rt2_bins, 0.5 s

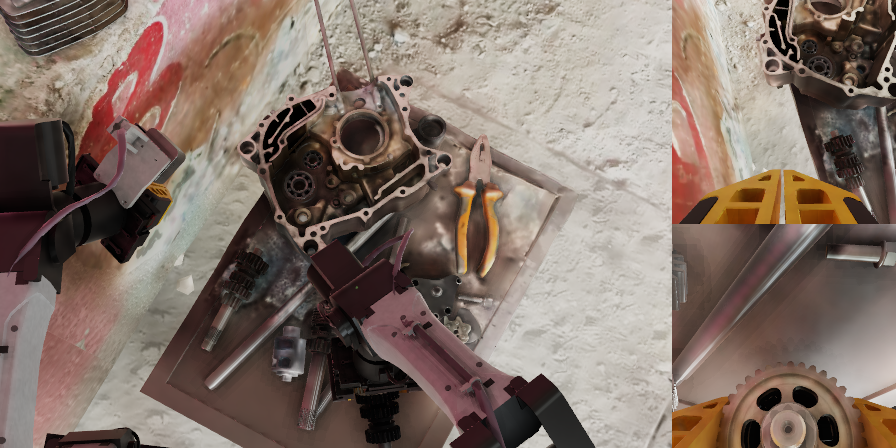R 141 -66 48, -28 -5 -96, 24 -97 -2, 56. L 307 201 215, 50 -40 -77, -62 -78 1, 0. Camera 43 -28 1083, 28 3 -96, 11 -99 0

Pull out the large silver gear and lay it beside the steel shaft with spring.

0 128 127 117 122 145 116 214 127 128 128 128 129 128 255
